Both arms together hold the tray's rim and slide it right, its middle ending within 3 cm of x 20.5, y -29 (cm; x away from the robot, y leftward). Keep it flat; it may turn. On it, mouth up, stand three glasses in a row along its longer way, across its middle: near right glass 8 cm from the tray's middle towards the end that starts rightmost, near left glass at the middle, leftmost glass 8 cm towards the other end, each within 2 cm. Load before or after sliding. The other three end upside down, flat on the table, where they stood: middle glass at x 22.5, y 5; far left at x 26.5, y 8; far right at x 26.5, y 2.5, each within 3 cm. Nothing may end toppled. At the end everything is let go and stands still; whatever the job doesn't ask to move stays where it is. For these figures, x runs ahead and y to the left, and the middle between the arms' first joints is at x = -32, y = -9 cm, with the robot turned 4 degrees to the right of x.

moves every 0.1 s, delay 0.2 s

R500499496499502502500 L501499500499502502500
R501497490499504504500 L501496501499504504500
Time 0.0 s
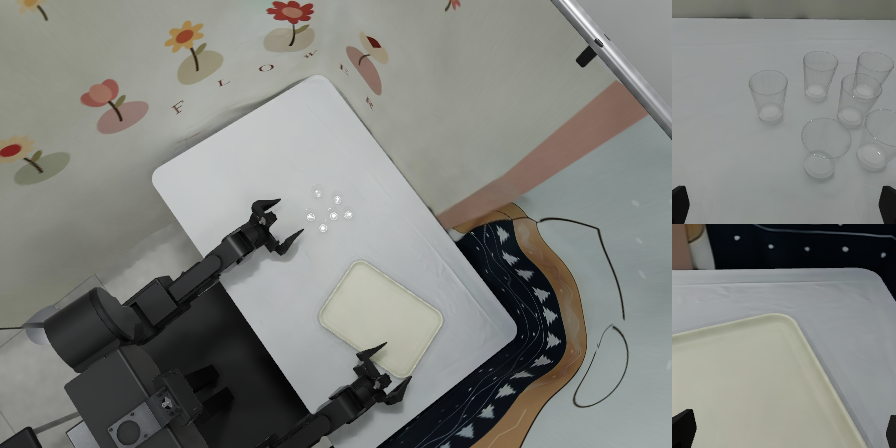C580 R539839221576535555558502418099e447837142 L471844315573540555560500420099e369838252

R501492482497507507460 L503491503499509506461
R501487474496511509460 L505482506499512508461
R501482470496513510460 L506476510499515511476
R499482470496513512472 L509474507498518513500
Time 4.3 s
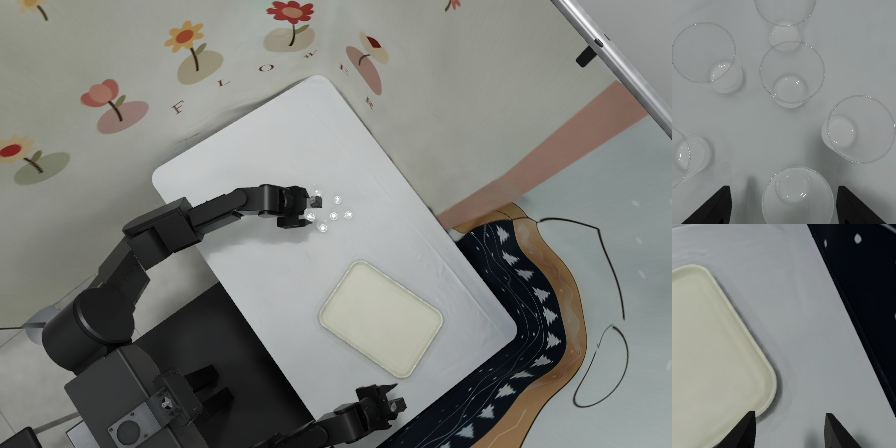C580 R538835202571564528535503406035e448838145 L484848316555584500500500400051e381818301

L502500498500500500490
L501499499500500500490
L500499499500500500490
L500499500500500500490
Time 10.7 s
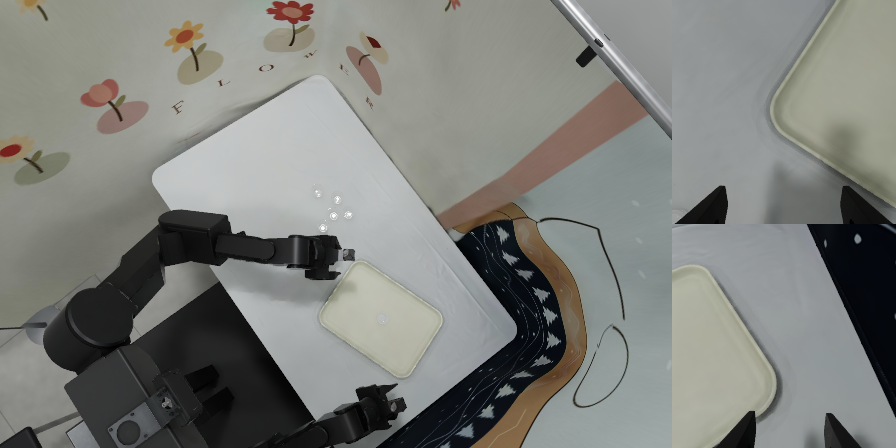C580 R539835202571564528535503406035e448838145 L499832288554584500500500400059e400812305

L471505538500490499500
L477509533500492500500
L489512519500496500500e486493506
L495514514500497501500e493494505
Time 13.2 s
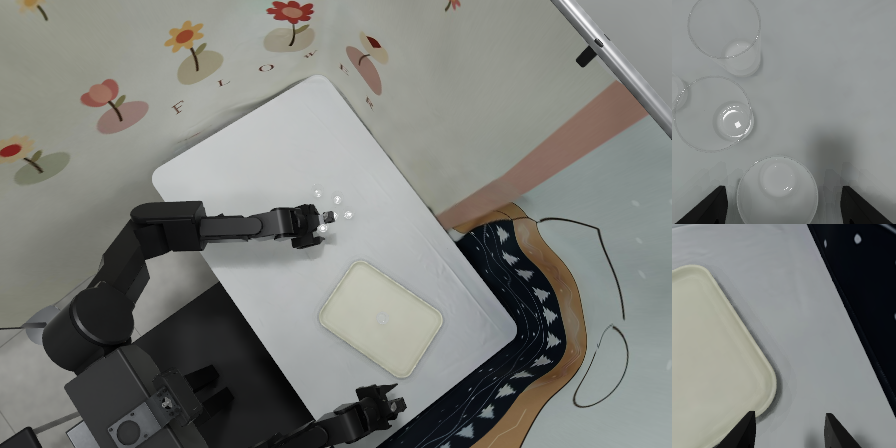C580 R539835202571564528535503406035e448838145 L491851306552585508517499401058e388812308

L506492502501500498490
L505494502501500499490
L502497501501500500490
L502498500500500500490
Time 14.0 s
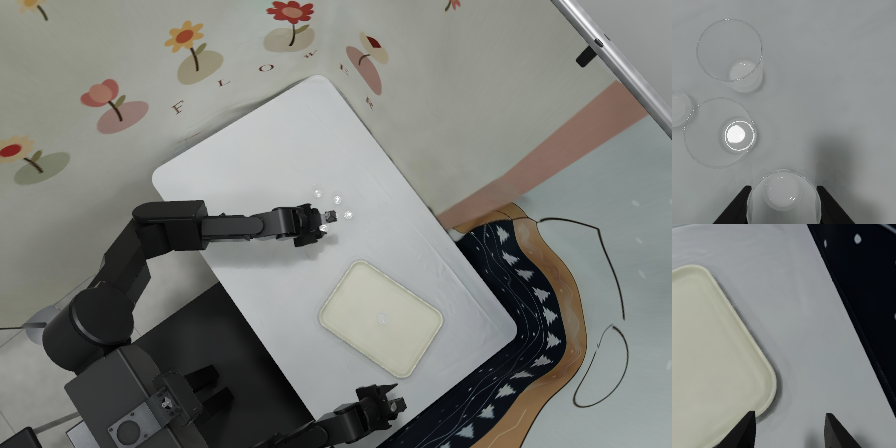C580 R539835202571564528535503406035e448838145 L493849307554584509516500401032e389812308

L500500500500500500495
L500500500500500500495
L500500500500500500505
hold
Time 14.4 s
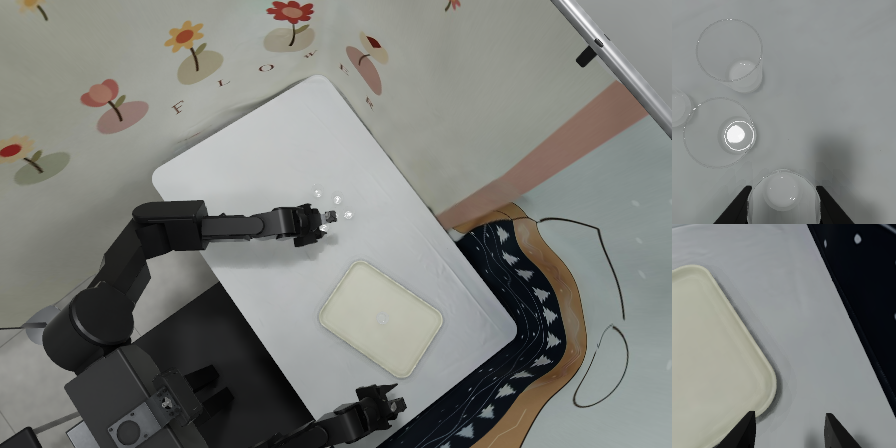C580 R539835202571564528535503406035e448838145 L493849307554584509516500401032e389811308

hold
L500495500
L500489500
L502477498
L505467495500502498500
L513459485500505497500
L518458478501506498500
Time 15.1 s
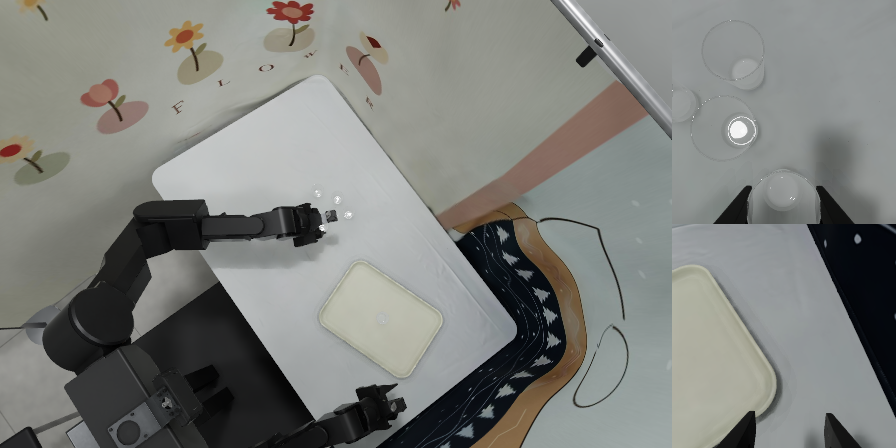C580 R539835202571564528535503406035e448838145 L493844305552585508516500401032e391810309

L529464463500509497500
L536473451500512497500
L537485446500513498500
L537492448500513499500
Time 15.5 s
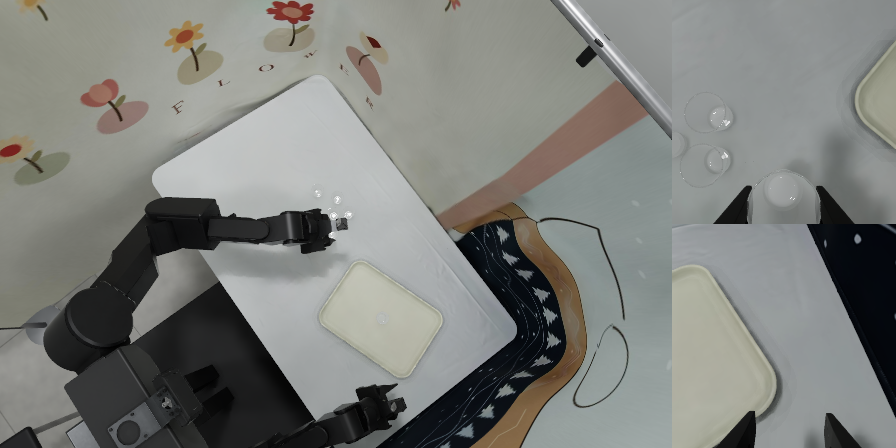C580 R539835202571564528535503406035e448838145 L500832297553584505508500400032e399808309

L536499450500512500500e544493488
L536502452500511501500e545491487
L536502452500512502500
L538502450499512501500
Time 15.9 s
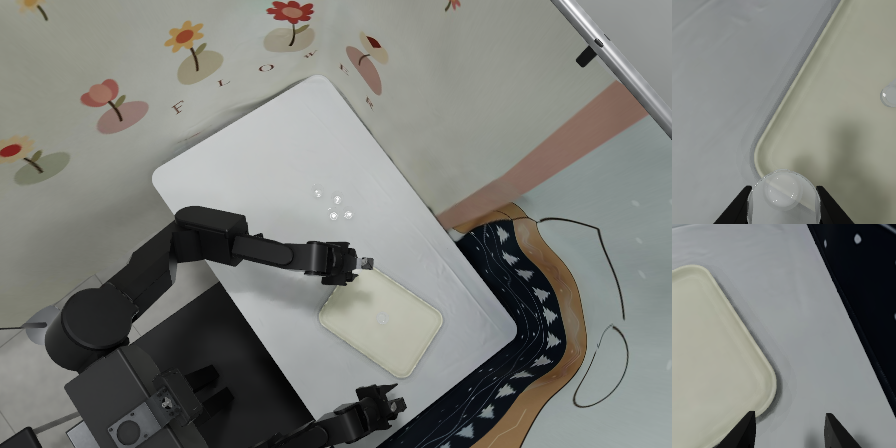C580 R539835202571564528535503406035e448838145 L515828275555583495489500401032e417808304

L537504450499511501500
L535506452500511501500
L533512456500510501500
L531516459500509502500
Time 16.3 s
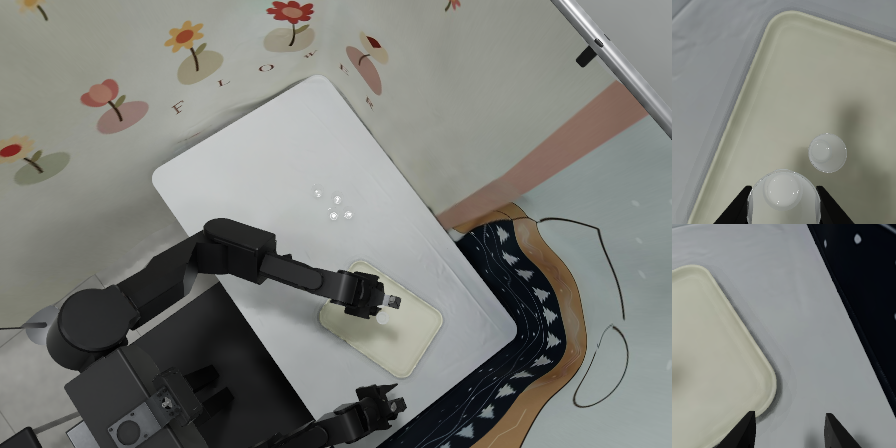C580 R539835202571564528535503406035e448838145 L532828251553583484470501405032e436804294

L525525467500507503500
L521530475500505502500
L512535487500503502500
L507537495501501503500
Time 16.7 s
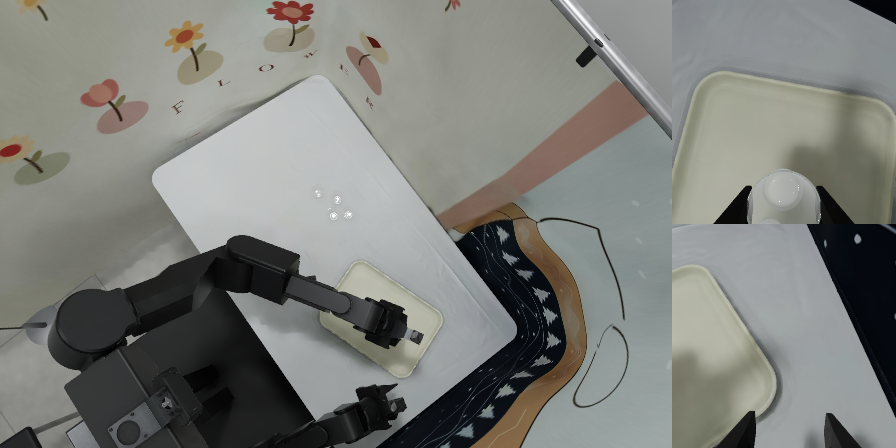C580 R539835202571564528535503406035e448838145 L543834235551583476458500409032e448801284

L502532501
L498529501
L497520499e500500500
L496515499e501498501
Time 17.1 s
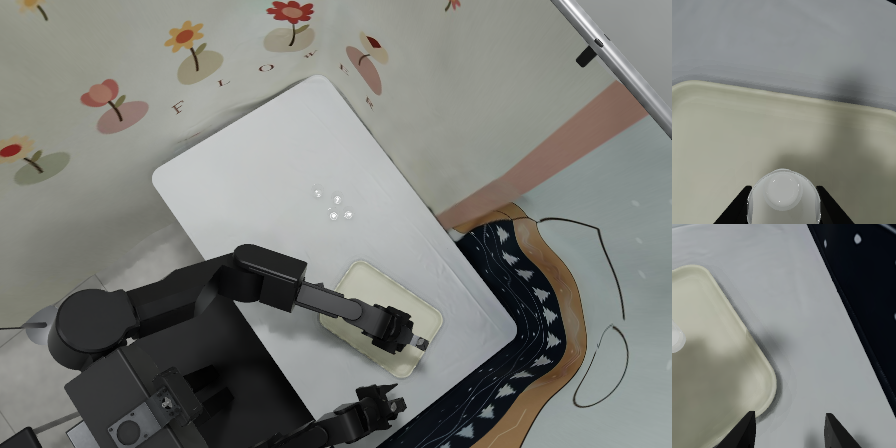C580 R539835202571564528535503406035e448838145 L546844234551583477457501410032e451800280

L496510500
L499504503
L499502504
L499501503
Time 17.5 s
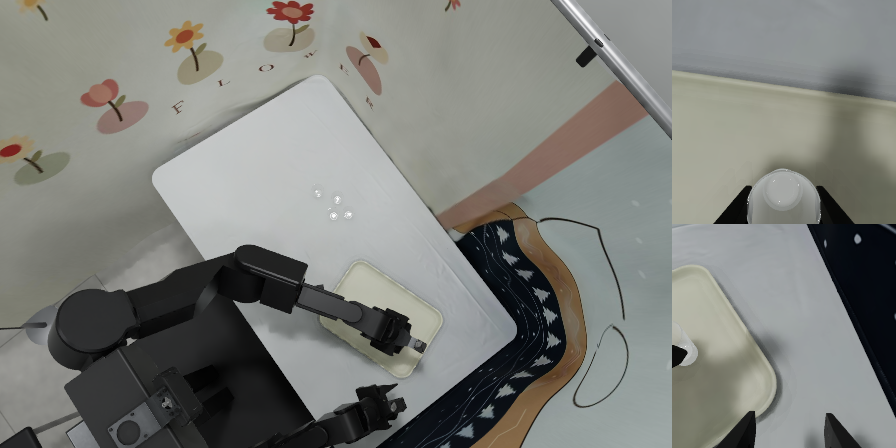C580 R539835202571564528535503406035e448838145 L545848233549584477456501410032e451800279

L499501503
L499501503
hold
hold
hold
L499501501
L499502501
L499502502
L499502501
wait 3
L500499500
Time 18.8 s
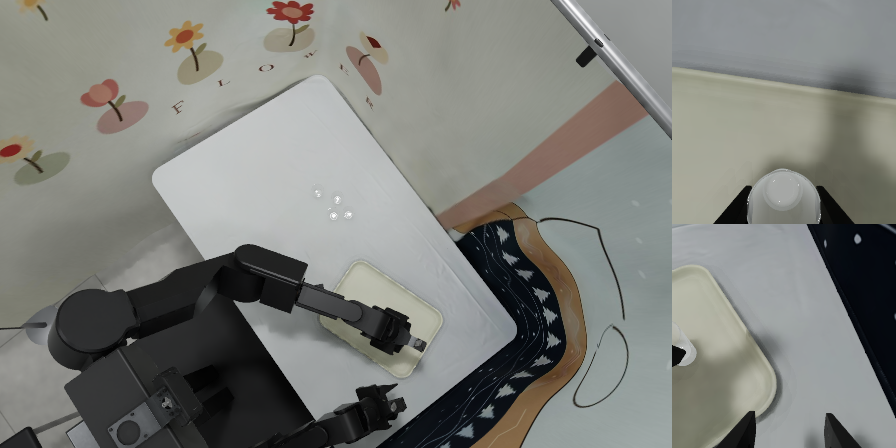C580 R539835202571564528535503406035e448838145 L544848233549584477456500410032e451800280

hold
L499496501500500500528
L498493502500500500528
L496483504499500499518
L493476505
L488468513
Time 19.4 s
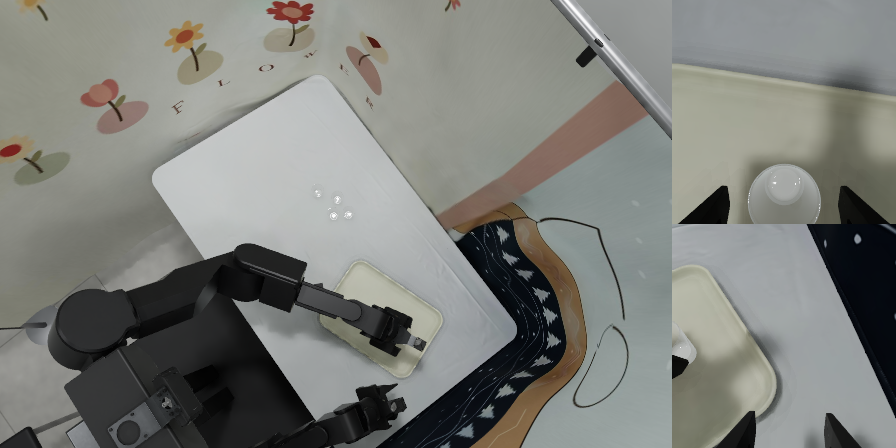C580 R539835202571564528535503406035e448838145 L543847234548585477457500410058e450800282

L484463520e486492529
L479466534501500498500e478492536
L477470544503500497500
L473481548
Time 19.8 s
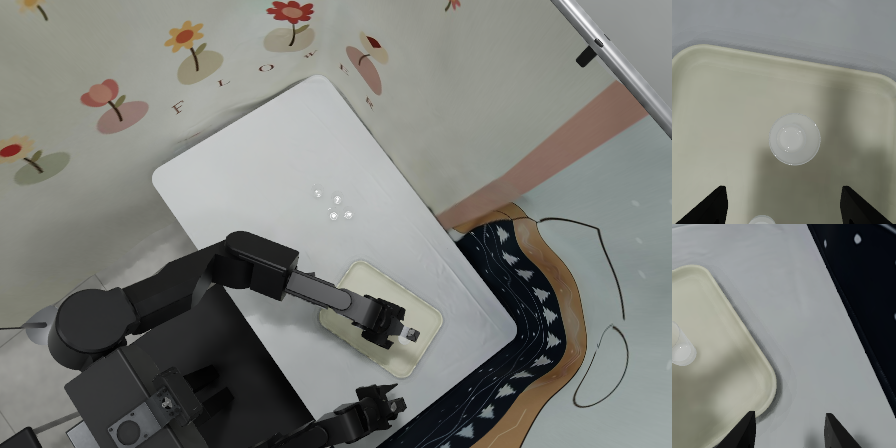C580 R539835202571564528535503406035e448838145 L536836243547585477457499410059e443799291

L471488550500499498500
L468495552
L468496551
L466501550500499500500
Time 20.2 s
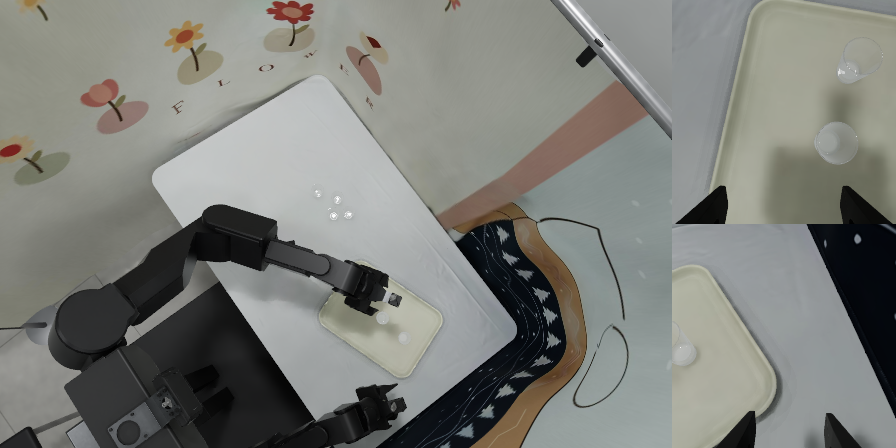C580 R539835202571564528535503406035e448838145 L526831264550584478459500409059e430797305

L466503550e456501520
L466504550500498500500e457500518
L467503550499497500500
L465503551
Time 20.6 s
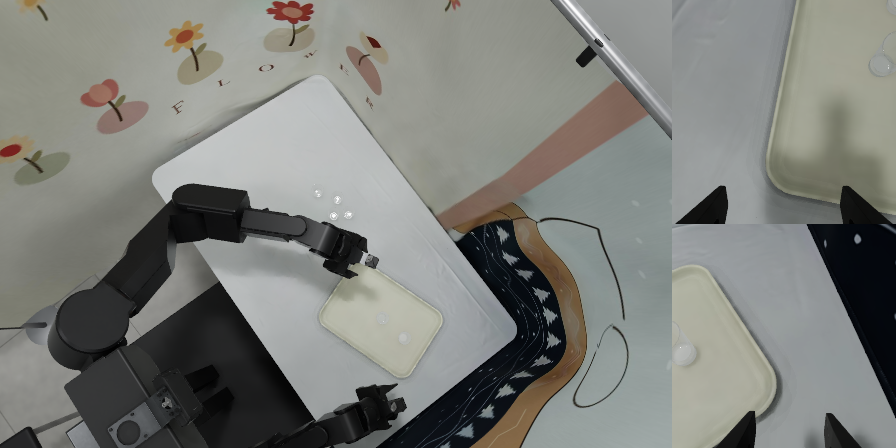C580 R539835202571564528535503406035e448838145 L515830283550584479460501408059e415794315

L466503553501498500500
L466505554501497501500
L465508555500497502500
L467509555500496502500
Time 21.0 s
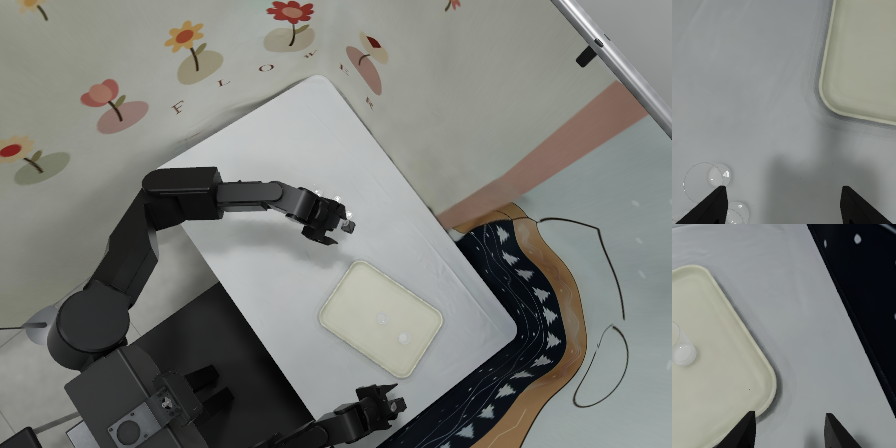C580 R539835202571564528535503406035e448838145 L500829305552583479461502408059e399789323

L468509555500496502500e475492505
L475512545499497502500e484497502
L481517537499496501500
L488523522500497502500
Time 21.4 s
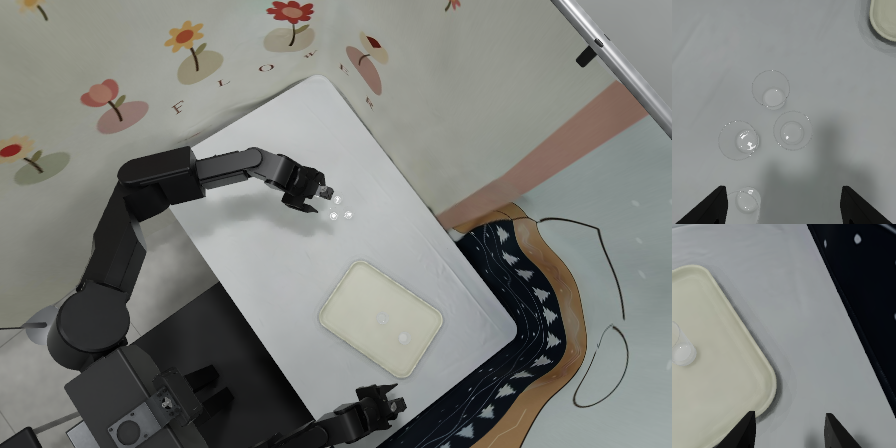C580 R539835202571564528535503406035e448838145 L490830325553583480463501407059e389785326

L493525512500498503500
L497522502
L500518498
L501514493
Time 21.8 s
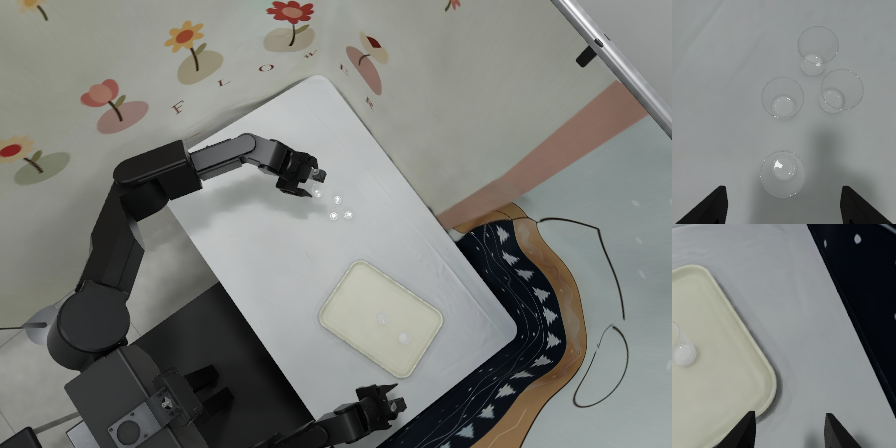C580 R539835202571564528535503406035e448838145 L487835332553583482465502406059e388785326

L501511492
L500509493
L500509494
L500509494
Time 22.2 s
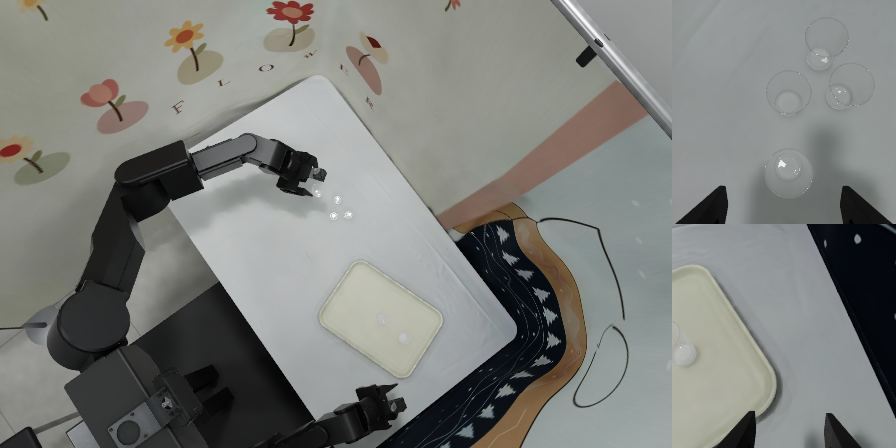C580 R539835202571564528535503406035e448838145 L487837333553583482466502406059e388785326

L500507495
L500504497
hold
hold
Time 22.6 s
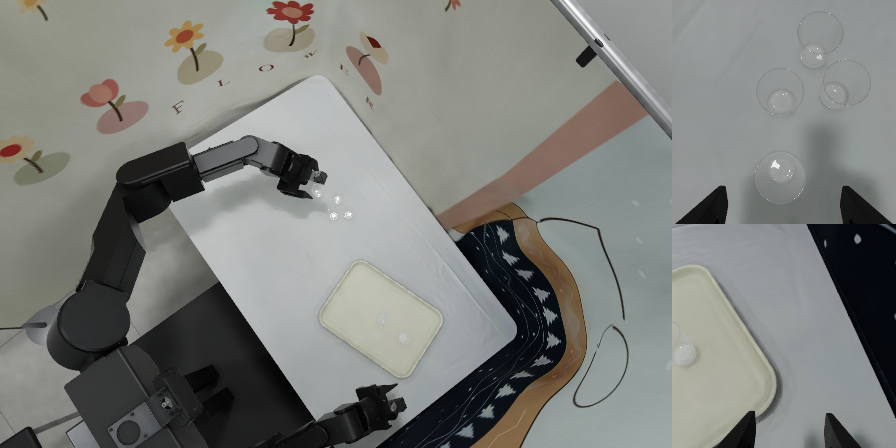C580 R539835202571564528535503406035e448838145 L487839331552584481465501406059e389786325

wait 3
L501502499
L501504500
L502508500
L503511501
L503514500
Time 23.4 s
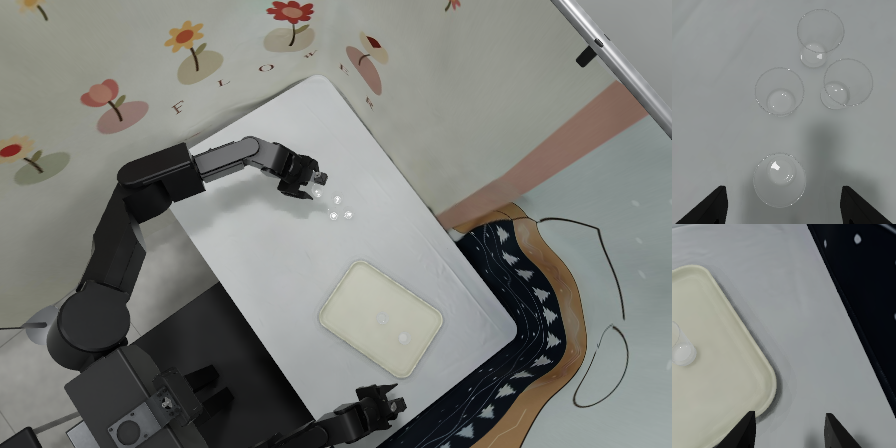C580 R539835202571564528535503406035e448838145 L487840331552584482465501406059e389786325

L503515500
L502513499
L502511500
L502507500
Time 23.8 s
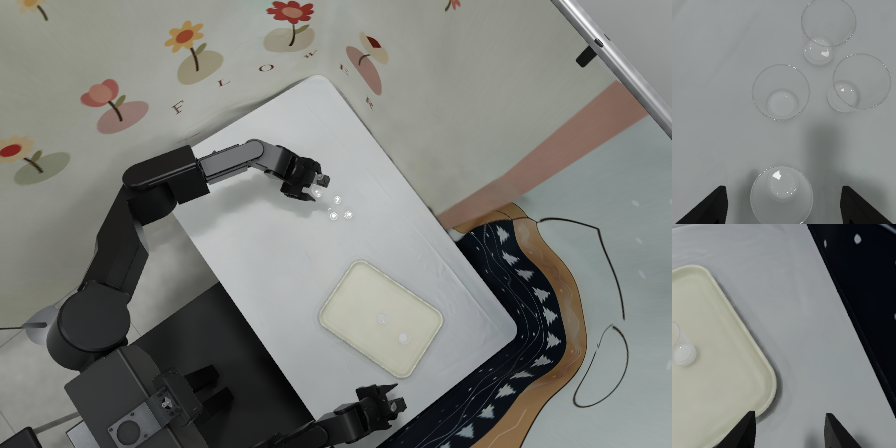C580 R539835202571564528535503406035e448838145 L489846331552584481465501406059e392788324

L501505500
hold
hold
L500500501500500500495
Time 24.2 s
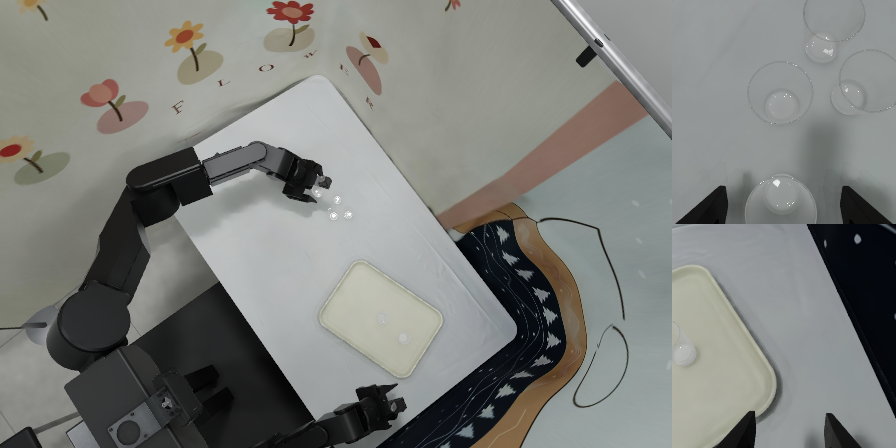C580 R539835202571564528535503406035e448838145 L489848331551584481465501406059e393789324

L500499501500500500495
L500499501500500500490
L501499500500500500490
L501499501500500500490
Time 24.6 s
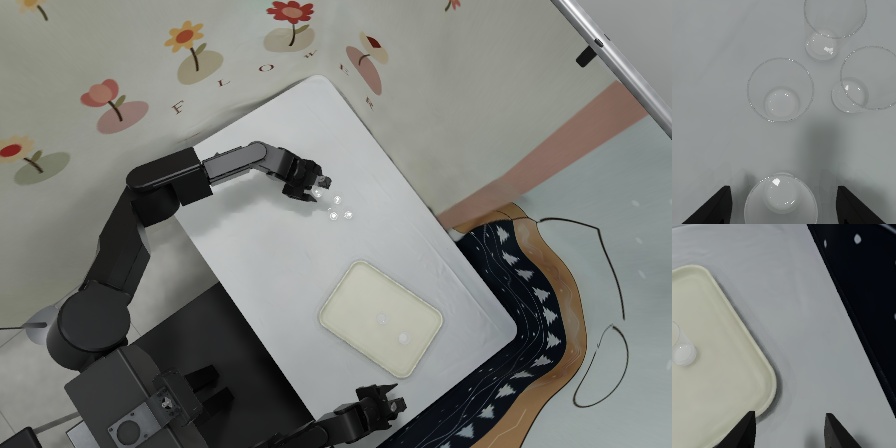C580 R539835202571564528535503406035e448838145 L489849331551584481465501406051e393789324

L501499500500500499490
L501498500500500500490
L500498501500500500490
L501498500500500499490
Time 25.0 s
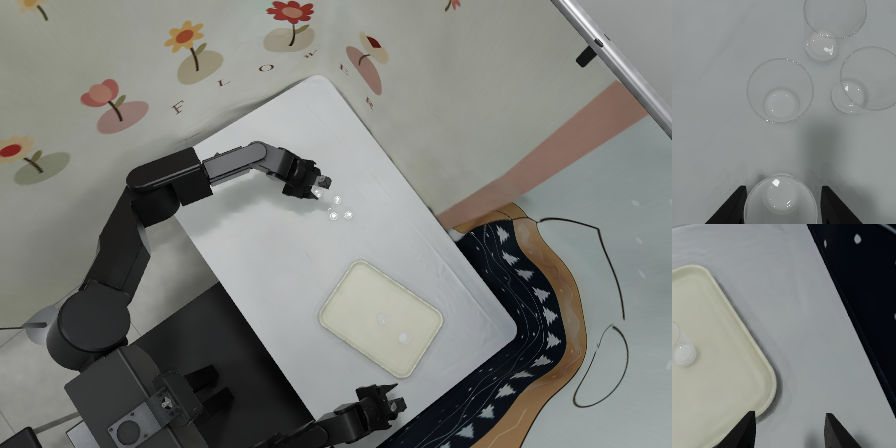C580 R539835202571564528535503406035e448838145 L489849331551584481465500406034e393789324

L501498501500500499490
L501498500500500500495
L500499501500500500495
L501499500500500499495
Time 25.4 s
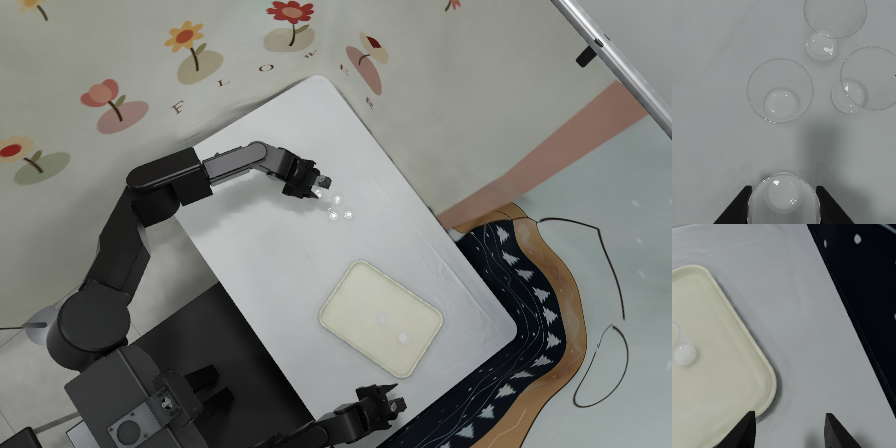C580 R539835202571564528535503406035e448838145 L489849331551584481465500406032e393789324

L500499500500500500505
hold
hold
L500495501
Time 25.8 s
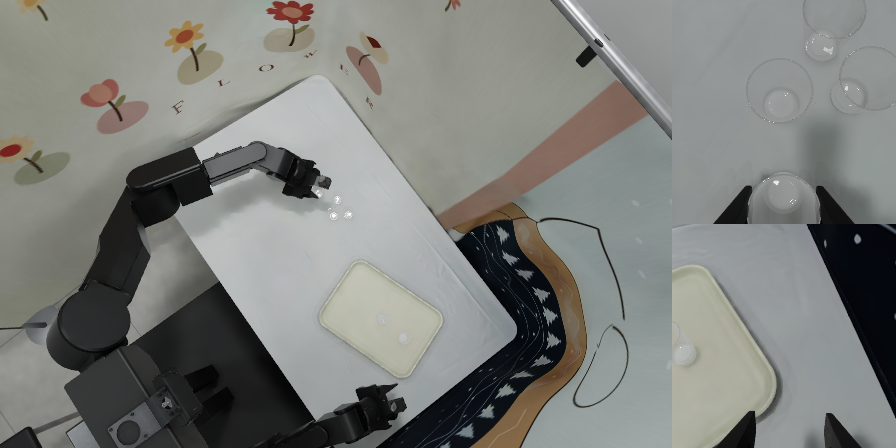C580 R539835202571564528535503406035e448838145 L489849331551584481465500406032e393789324

L500489501
L501479498
L502470494
L506460487
L510456480502500497500
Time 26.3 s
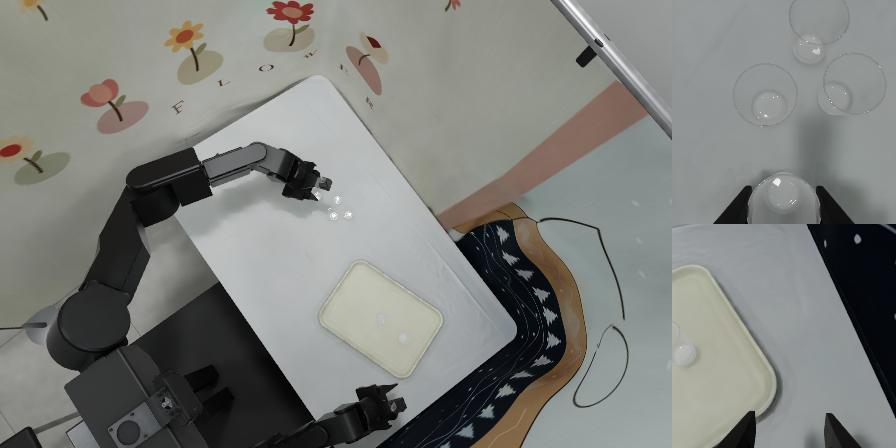C580 R539835202571564528535503406035e448838145 L489845328549585479465497407032e392789324

L516460462502502496500
L518467450501503497500
L519479440500503498500
L524486432500504497500
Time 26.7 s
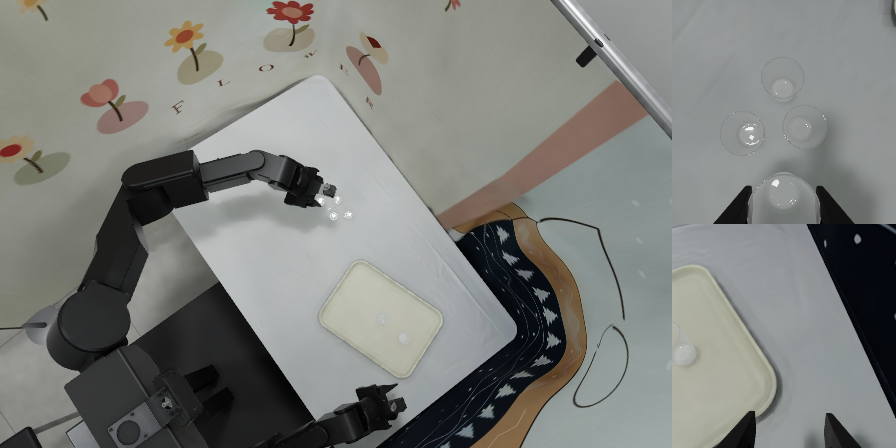C580 R539835202571564528535503406035e448838145 L493832319550585483468500405032e393789324

L521495428499505498500
L518501429499504499500e525529479
L517503433500503500500e527528477
L518502430497503499500
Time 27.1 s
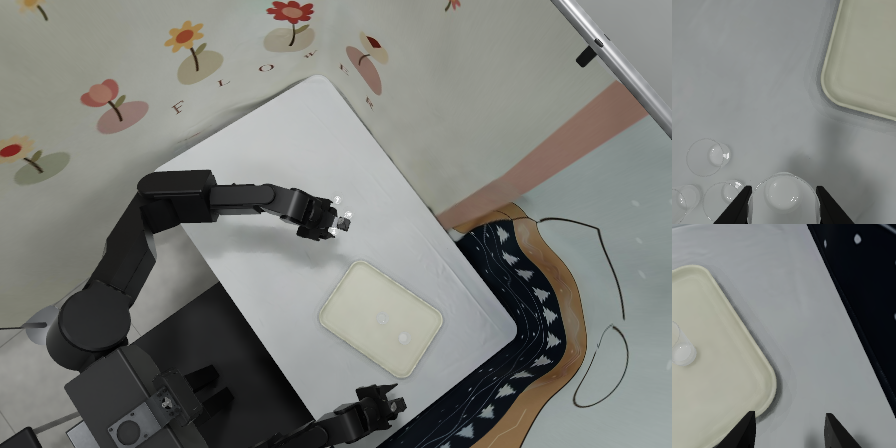C580 R539835202571564528535503406035e448838145 L502828296551584484467502405032e401796319

L517506437499503499500
L514514442
L510525448
L509530453
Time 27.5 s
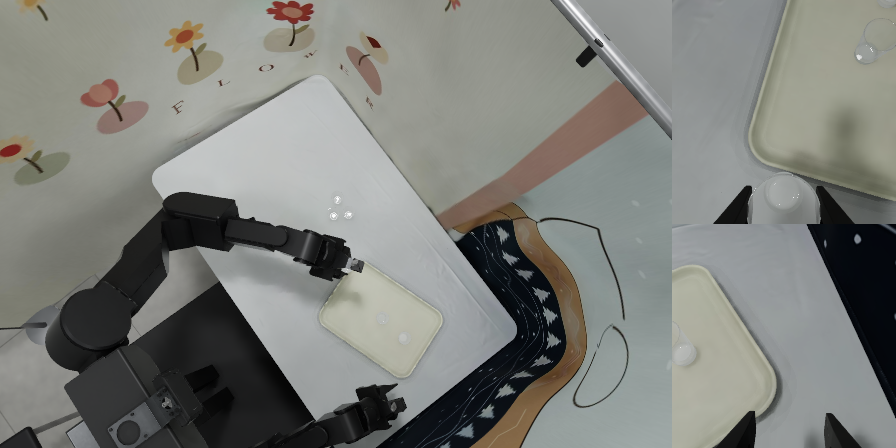C580 R539835202571564528535503406035e448838145 L510830273552583483467502406032e411804309

L506534466
L504537476
L500533489
L498528493
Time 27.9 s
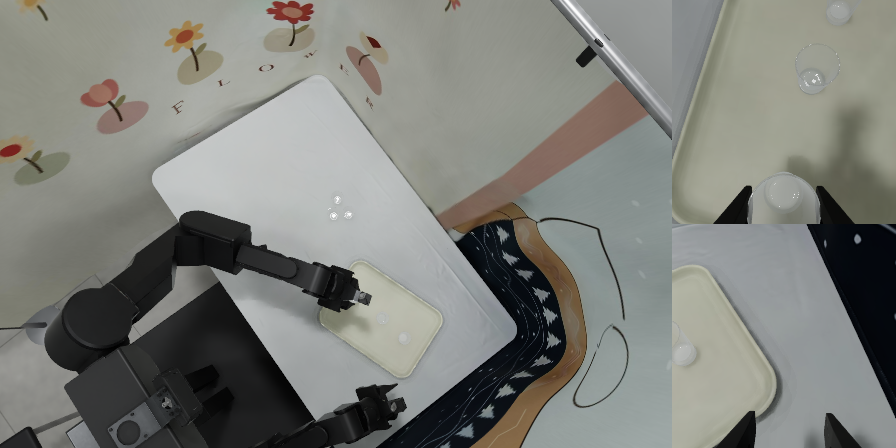C580 R539835202571564528535503406035e448838145 L513838259553583481464502407032e417810302

L498519497
L498513498
L498508497
L498506497
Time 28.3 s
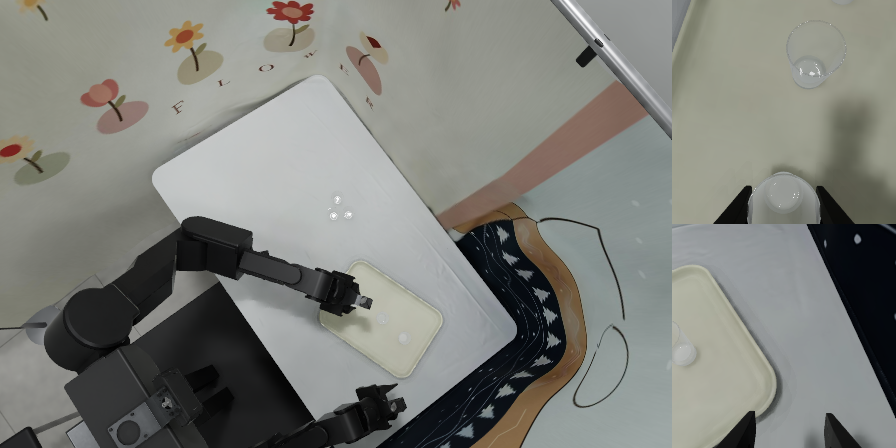C580 R539835202571564528535503406035e448838145 L514846257552583481465501406032e417812299

L498505496
L498505496
L498504497
hold
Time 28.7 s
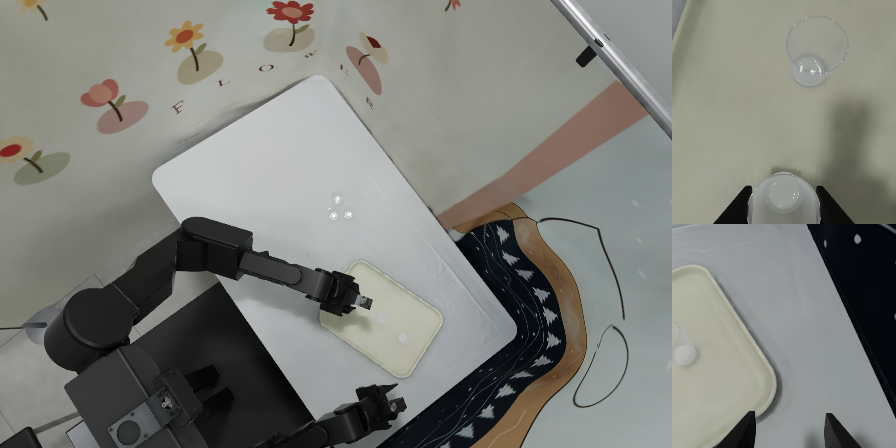C580 R539835202571564528535503406035e448838145 L513847257552584482465501406032e417813299

hold
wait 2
R499500502499501502500
R499500504498503504500 L500499500
R500498509497506507500 L499496501500500500528
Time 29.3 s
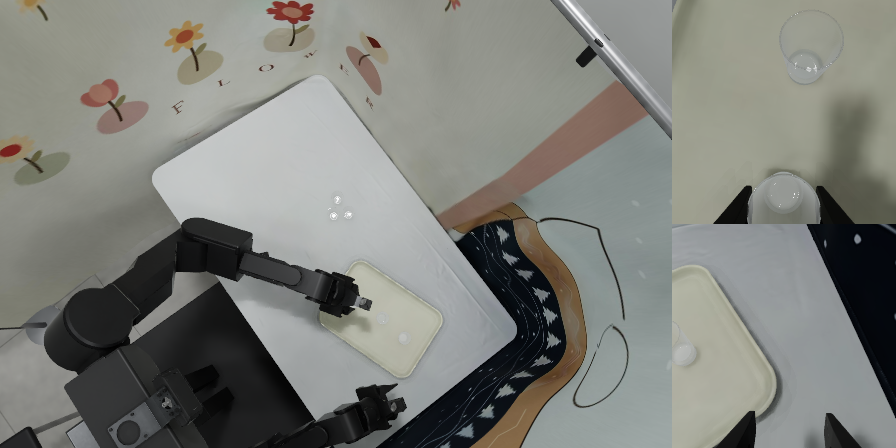C580 R538836201571565527534502406035e448838147 L513848257551584481465500406032e417813298

R499499515496507510500 L498492501500500500528
R501504518497507510500 L495483501500501499518
R503512517497507510500 L492474500
R503520512497504507500e511499511 L483467495499504497500
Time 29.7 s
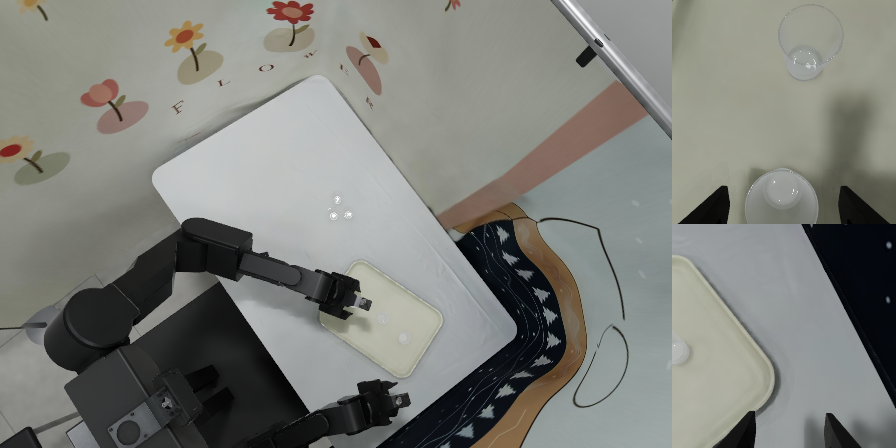C580 R538834204566574516523500403035e452839155 L512847256550585481464501407059e416813299

R504521509498501504500e508499501 L475465494498506496500
R503519503497499503500 L465473485498509494495
R503515500 L458483476498512494495
R503508499 L461498474498512496490
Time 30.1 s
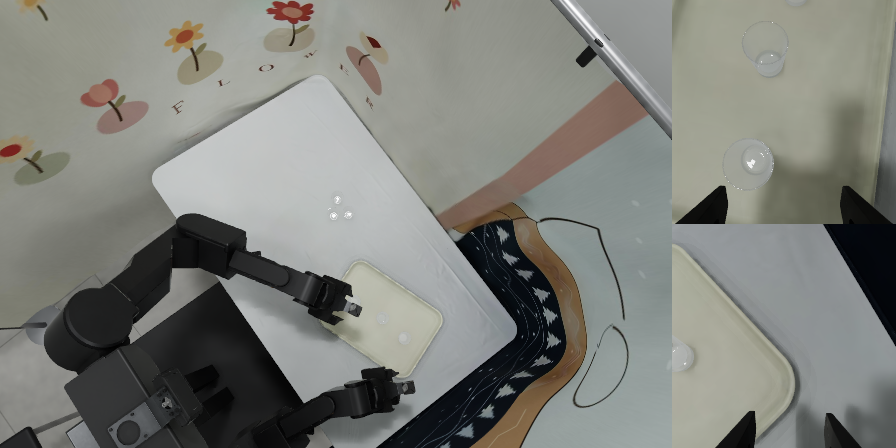C580 R539840208561578511519499402035e454839160 L505837252551583477458500409058e413813301

R501505498 L469505476498511497490
R501503498e506499491 L481512485499506499490
R501503498e507499491 L490516492500503499491
R502503498 L496514498500501500494
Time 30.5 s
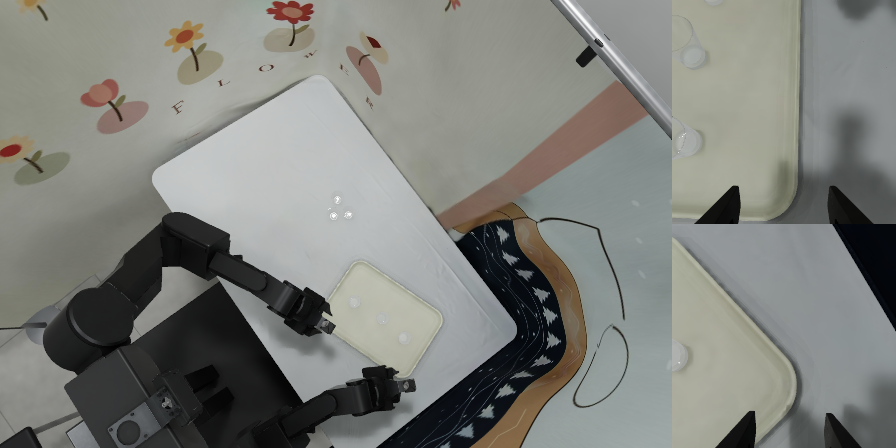C580 R539842208561579511518500402035e454839160 L493837242552579467445500416044e405815302

R500504500 L498513503
R500503499 L499508505
R500502499 L499504504
L498502503
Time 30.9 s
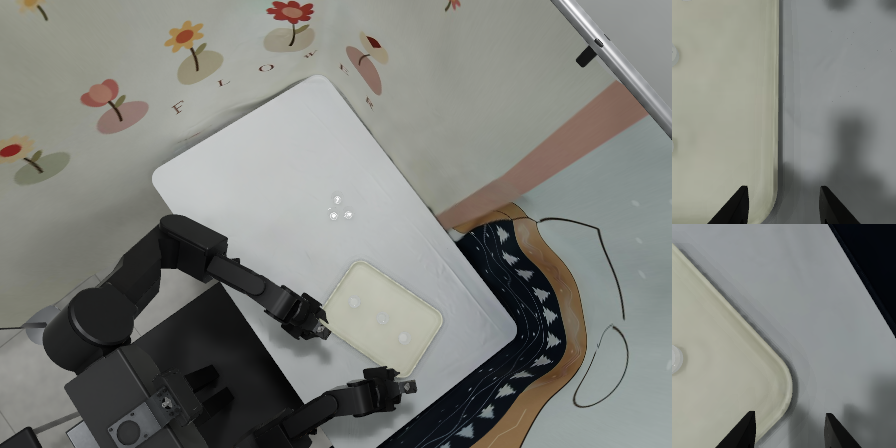C580 R540842207561579511518499402035e456839159 L492841240552578465443500418036e403816301

L499502503
L498502503
L498502503
L499502503
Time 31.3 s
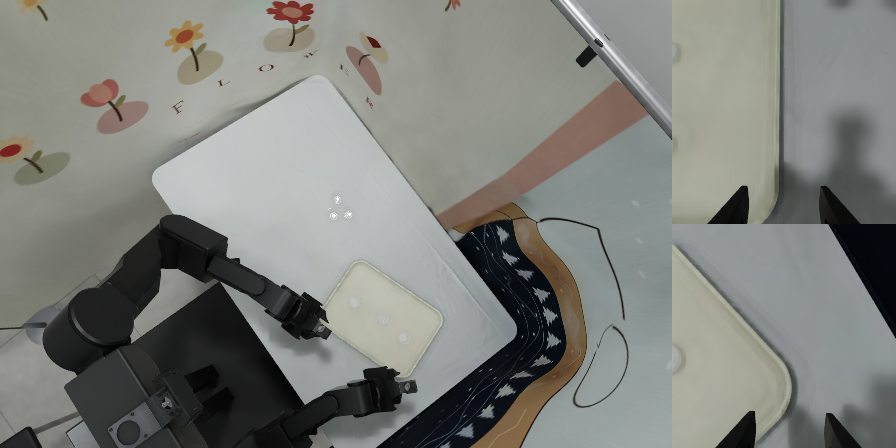C580 R540842207561579511519499402035e456839158 L492841240552578465443500418036e403816301

L499501503
L499501503
L499500502
hold
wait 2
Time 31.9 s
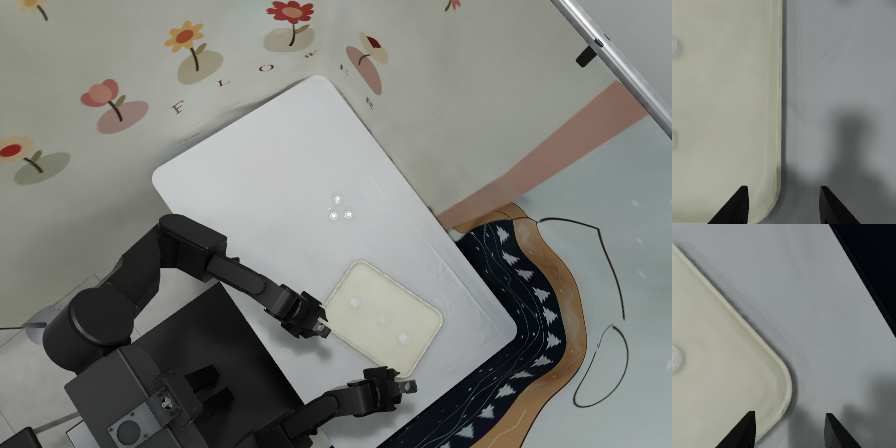C580 R540842207561579511519499402035e456839158 L491842241551578465444500417036e402816301

R501502501 L501502500
R502504501 L503504500
R505510502 L505511500
R507513503 L507515499
R508518502500502501500 L507519498
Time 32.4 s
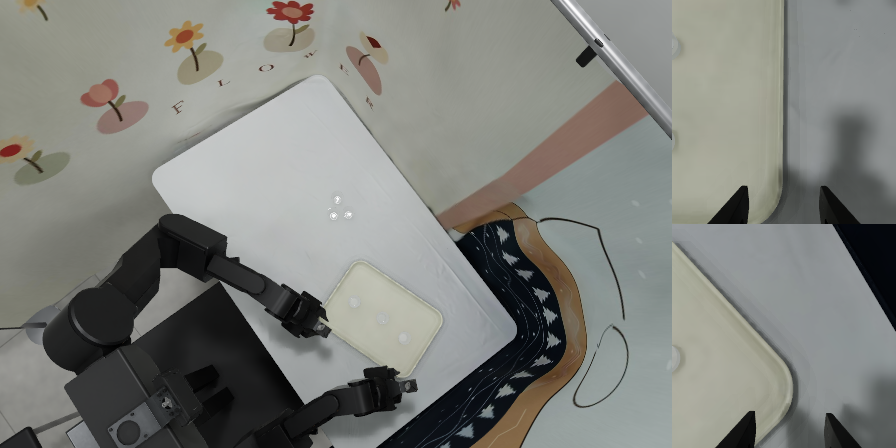C580 R541844208561579511519499402035e456839158 L492843241552578466444501417036e402816301

R510518502 L508519496
R508516503e507499498 L507517493
R507513502e508499496 L506514492
R506507501 L504509493
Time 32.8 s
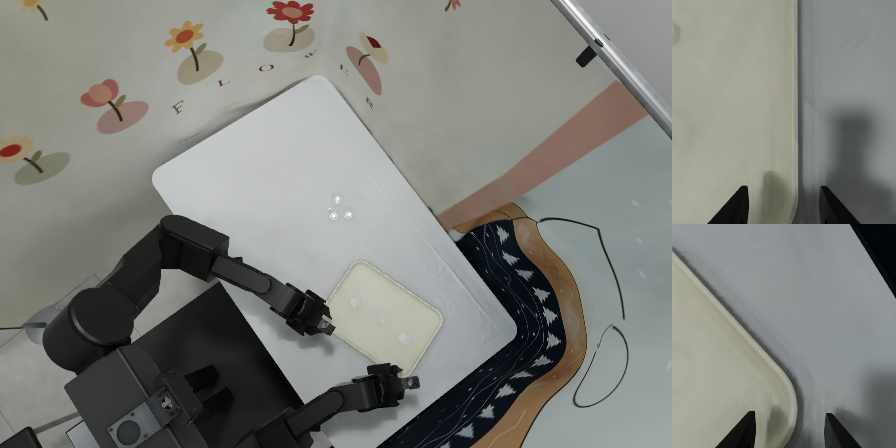C580 R543851209560579510518499402035e456839158 L494849242552579466444501417036e403816301

R504504502 L503506493
R503499503 L502502494
R502498503 L502500494
R502498503500500499495 L502499494499501499495
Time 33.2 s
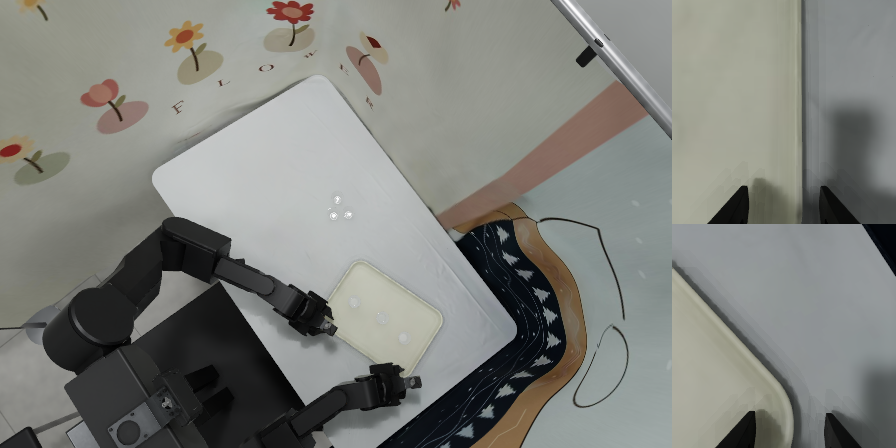C580 R544854208560579510518499402035e458838157 L495853242551579467444501417036e404817300

R502498503500500499495 L502499494499501499495
R501498502500500500490 L502499495500501500490
R502498501500500500490 L502499495500501500490
R502498501501500499490 L502499495499501500490
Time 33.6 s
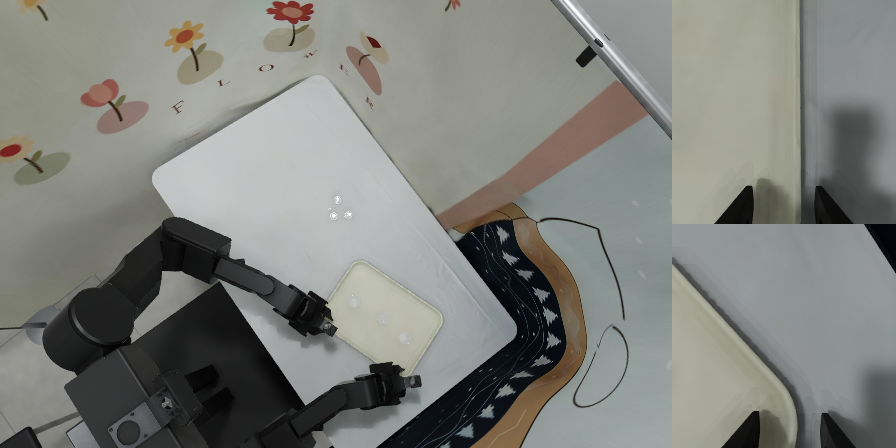C580 R544854209560579510518499402029e458838157 L495853241552579466444501417030e404817299

R501498501500500499490 L501499498499500500490
R500499501500500500490 L501499500500500500490
R500499500500500500492 L501499500500500500493
R501499500500500500495 L501499500500500500495
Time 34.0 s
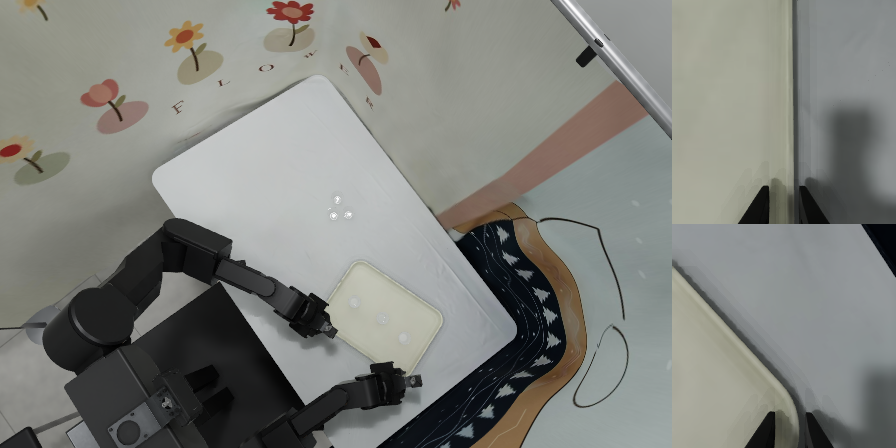C580 R545854209561579510518499402013e458838157 L495853240551579465443501418013e404818299

R500499501500500500495 L501499500500500500495
R500500500500500500495
R500499500500500500495
R500500500500500500505
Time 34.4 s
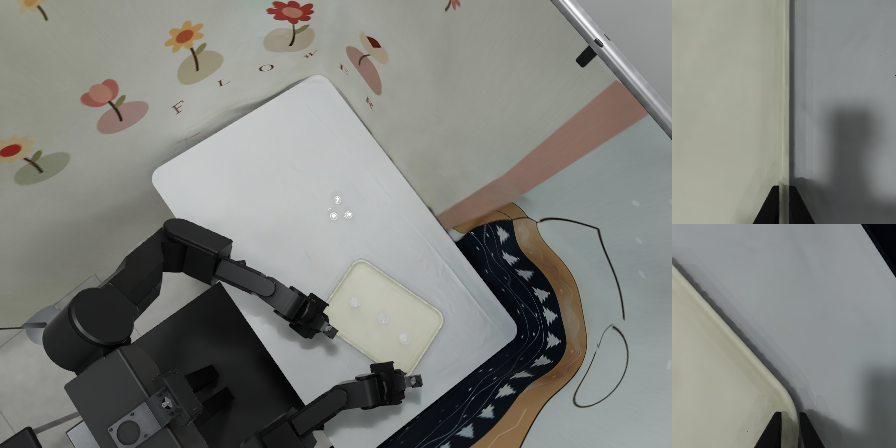C580 R545854209560579510518499402008e458838157 L495853240551579465443501418005e404818299

L501499500500500500505
hold
hold
hold
